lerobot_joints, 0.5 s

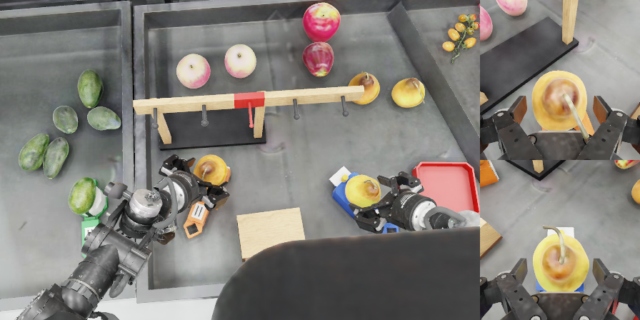R joints 9 -20 55 57 19 -5 -25, 359 -231 79, 49 44 -75, 67 -75 0, 87. L joints -21 1 -51 -51 -18 18 13, 410 112 77, 52 -40 -76, -61 -79 0, 87. Camera 101 48 1053, 33 0 -94, -1 -100 0
{"right_j1.pos": 8.6, "right_j2.pos": -19.6, "right_j3.pos": 54.8, "right_j4.pos": 57.0, "right_j5.pos": 19.0, "right_j6.pos": -5.5, "right_j7.pos": -25.2, "right_grip.pos": 100, "left_j1.pos": -20.7, "left_j2.pos": 0.6, "left_j3.pos": -51.0, "left_j4.pos": -50.6, "left_j5.pos": -18.1, "left_j6.pos": 18.3, "left_j7.pos": 12.5, "left_grip.pos": 100}

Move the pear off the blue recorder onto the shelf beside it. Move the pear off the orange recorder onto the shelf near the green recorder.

{"right_j1.pos": 10.1, "right_j2.pos": -17.8, "right_j3.pos": 54.3, "right_j4.pos": 53.9, "right_j5.pos": 18.5, "right_j6.pos": -4.3, "right_j7.pos": -25.2, "right_grip.pos": 100, "left_j1.pos": -23.1, "left_j2.pos": 0.1, "left_j3.pos": -47.6, "left_j4.pos": -46.6, "left_j5.pos": -21.5, "left_j6.pos": 15.9, "left_j7.pos": 11.7, "left_grip.pos": 100}
